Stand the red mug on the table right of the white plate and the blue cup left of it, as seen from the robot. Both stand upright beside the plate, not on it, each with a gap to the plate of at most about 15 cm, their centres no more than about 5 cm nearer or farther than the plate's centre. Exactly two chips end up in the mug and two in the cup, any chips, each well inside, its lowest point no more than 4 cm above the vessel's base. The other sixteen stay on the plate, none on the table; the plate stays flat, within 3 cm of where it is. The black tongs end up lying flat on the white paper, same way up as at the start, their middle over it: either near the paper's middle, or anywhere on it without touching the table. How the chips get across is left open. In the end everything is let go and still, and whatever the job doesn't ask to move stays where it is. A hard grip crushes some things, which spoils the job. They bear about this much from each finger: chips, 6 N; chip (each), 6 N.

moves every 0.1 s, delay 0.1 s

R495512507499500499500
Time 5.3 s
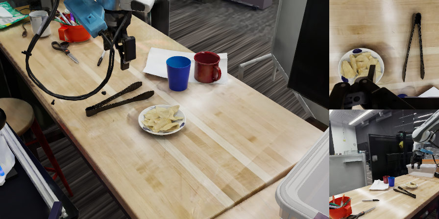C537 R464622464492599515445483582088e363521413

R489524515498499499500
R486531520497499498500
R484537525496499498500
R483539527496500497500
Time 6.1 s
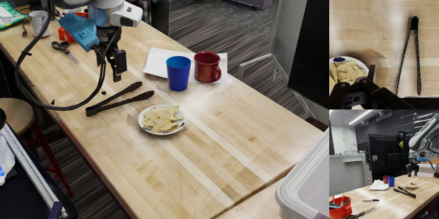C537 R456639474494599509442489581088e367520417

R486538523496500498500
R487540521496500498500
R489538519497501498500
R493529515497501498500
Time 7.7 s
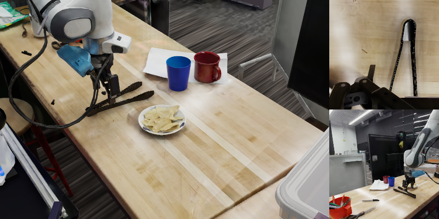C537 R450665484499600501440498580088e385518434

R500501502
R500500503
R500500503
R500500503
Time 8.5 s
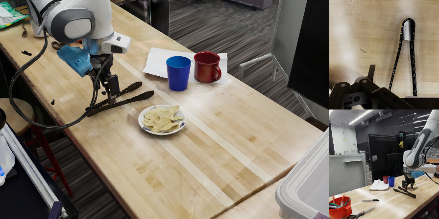C537 R450666484500600500440500580088e386518435

hold
R500512500500500500460
R500522500500499500460
R500523499499499500460
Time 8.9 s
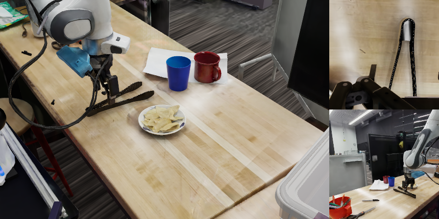C537 R450667484500600501441500580080e387518435

R500518499499499501460
R501511500499499501460
R502504501500500500460
R503500502500500500460
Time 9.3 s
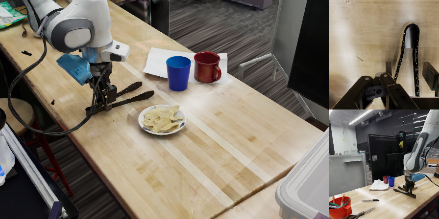C537 R449672484500600500440500580044e391519439

R504498502500500500461
R503498501500500500470
R503499501500500500479
R502499501500500500479
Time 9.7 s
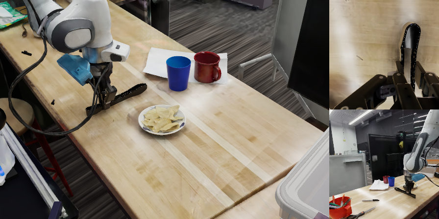C537 R449672484500600500440500580021e391519439

R502489500500500500479
R501480500
R500470499
R498463498
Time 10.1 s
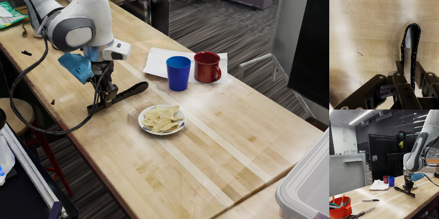C537 R450671485501600500440500580021e390519438

R496468497
R495477496
R494487495
R493494495
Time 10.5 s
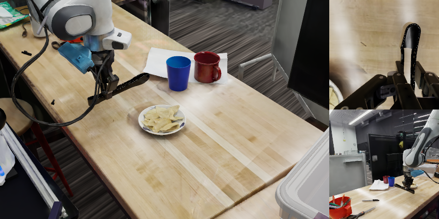C537 R452663486501600501440500580021e385518433

R493497494
R494497495
R495497497
R497497498
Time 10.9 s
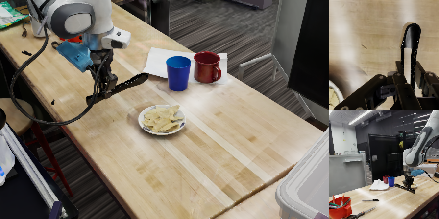C537 R450663485500600500440500580021e383518432

R499498499
hold
hold
hold
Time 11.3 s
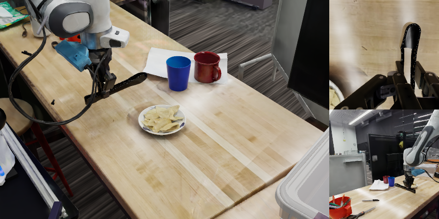C537 R450662484500600500440500580021e382518431

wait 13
R499501505500492500490
R498501510500484500490
R496500514500476500490
R496500518500472501490
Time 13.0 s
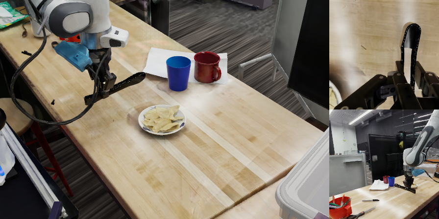C537 R449662485500600500435501576021e382518432

R496500519500470501490
R497500518500469501490
R497500517500469501490
R497500517500469501490
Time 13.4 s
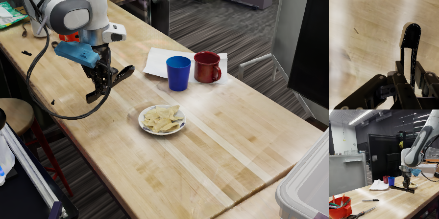C537 R447662490501600499417501556021e383518433

R497499516500469501490
R497499516500469501490
R497499516500469501490
R497499516500469501490
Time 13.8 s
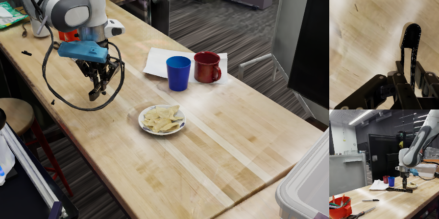C537 R445662495501600499405501530021e385518434

R497500516500469501490
R497500516500469501490
R497500516500469501490
R498499516500469501490
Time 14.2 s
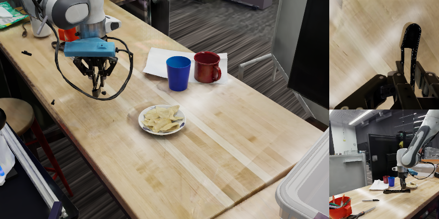C537 R444662499501600500400501502021e386518436

R498499516500469501490
R498500517500469501490
R497501517500469502490
R497502516500470502490
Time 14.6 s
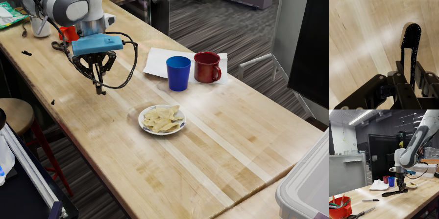C537 R442662504501600500404501473021e387519438

R498503515500470502490
R498503515500470501490
R498504514500470501490
R499505513500469501490
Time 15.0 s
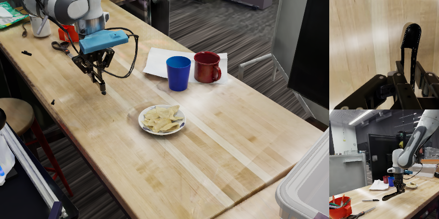C537 R441663508501600499415500447021e388519440

R499510512501476501490
R500514511501483501490
R501515510501489501490
R503515511502492500490
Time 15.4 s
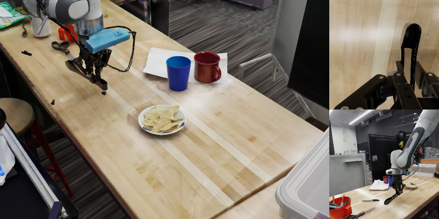C537 R439666510500600498428499431021e390520443

R504513510503495500490
R504512509503496500490
R504511507503497500490
R504511507503497500490
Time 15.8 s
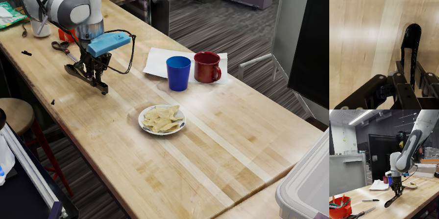C537 R439669511500600497430498428021e392521447

R503510507503497500490
R503507507503497500490
R503504507503498500490
R504502507503498500490
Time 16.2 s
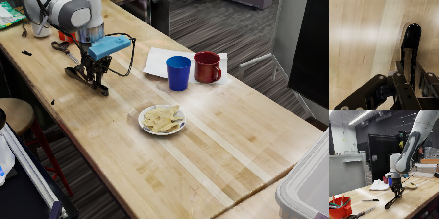C537 R439672511500600497431497428021e394521449

R504501507503498500490
R503501507503498500490
R503501506503498500490
R502501505503498500490
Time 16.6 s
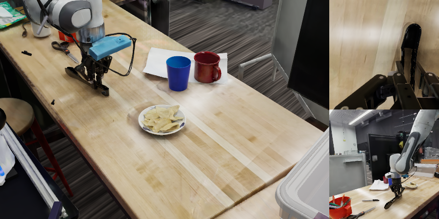C537 R439672511500600497431498428021e394522450

R502501503
hold
hold
hold
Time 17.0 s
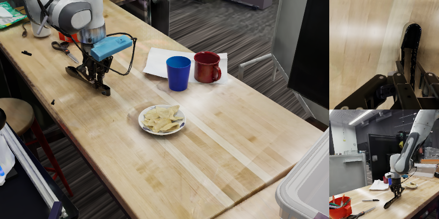C537 R440672512500600500432500427021e394522451

hold
R499499500500500500540
R499499500500500500540
R499499499500500500540
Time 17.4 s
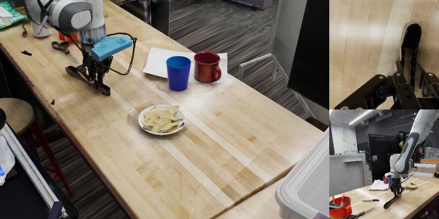C537 R440672513500600500432500426026e394522451

R500499499500501500540
R500499499500501500540
R500499499500501500540
R500499499500500500532
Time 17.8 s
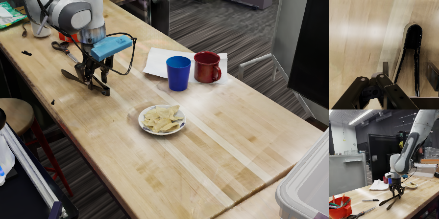C537 R440672513500600500432500427060e394522451

R500499499500500500524
R500499499500500500515
R500499499500500500506
hold
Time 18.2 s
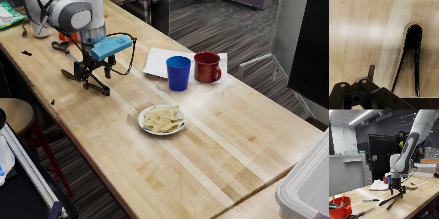C537 R440672513500600500432500427088e394522450

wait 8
R503477499
R506455500
R515446500500508500500
R524446501500515499500
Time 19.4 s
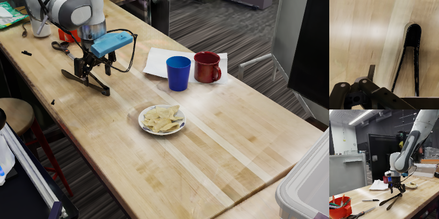C537 R441667513500600500432500427088e392521447

R534456500500521499500
R540468500499524499500
R532482499498519499500
R535487501497520499500
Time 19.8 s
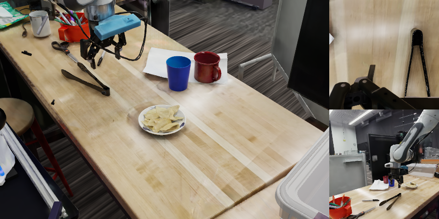C537 R450653514501600504420504440088e388519439

R538489503497522499500
R531493503497518500500
R537494504496520500500
R541494504496522500500
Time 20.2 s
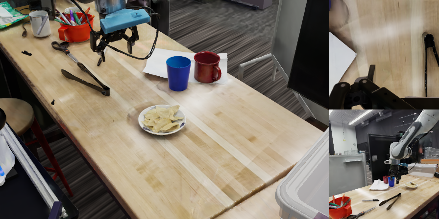C537 R459648514503600505410505456088e389519439

R534497504496518500500
R539499505496520499500
R543500505496523499500
R535503505496518500500
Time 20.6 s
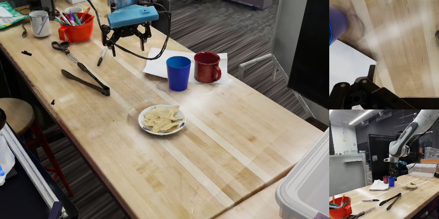C537 R469645515505600505404506473088e392520442

R540505505495520500500
R543508505495522500500
R546511506495525499500
R546514506496524499500
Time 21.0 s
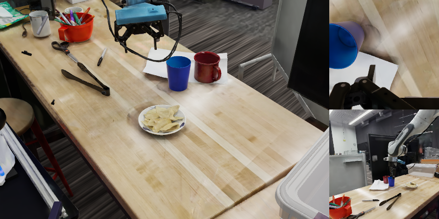C537 R479643516506600504400507493088e396521446

R541515505495521500500
R529514504495514500500
R524514505496512500500
R520513505496511500500
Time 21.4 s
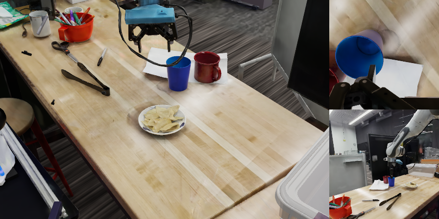C537 R489645517508600502401508511088e402524451

R519513504496510501500
R518513503496509501500
R516513503496509501500
R515513503496508501500
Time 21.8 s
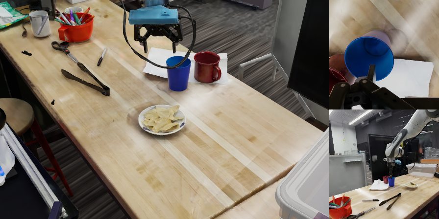C537 R493646518509600501402508518088e404525453

R514512503497508501500
R513512503497508501500
R511511503497507501500
R508511503497505501500
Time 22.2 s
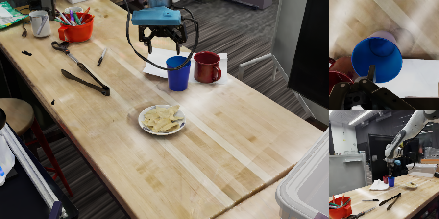C537 R496647518509600501403509524088e406526455

R505510503497504502500
R504510502497503502500
R503509502497503502500
R503509502497503502500
